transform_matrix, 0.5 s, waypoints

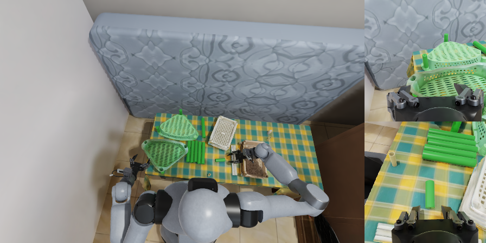R 342 -277 66, 4 56 -83, 99 8 10, 45. L 304 331 219, 80 -20 -56, -25 -97 -1, 90. Camera -3 55 1390, 44 2 -90, 3 -100 -1
right matrix: -0.124 0.991 0.040 0.342 0.826 0.081 0.558 -0.277 0.550 0.103 -0.829 0.066; gripper: 0.045
left matrix: 0.544 -0.251 0.801 0.304 -0.149 -0.968 -0.202 0.331 0.826 -0.010 -0.564 0.219; gripper: 0.090

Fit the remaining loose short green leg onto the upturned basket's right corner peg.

right matrix: -0.123 0.991 0.050 0.344 0.821 0.073 0.567 -0.241 0.558 0.111 -0.822 0.019; gripper: 0.046
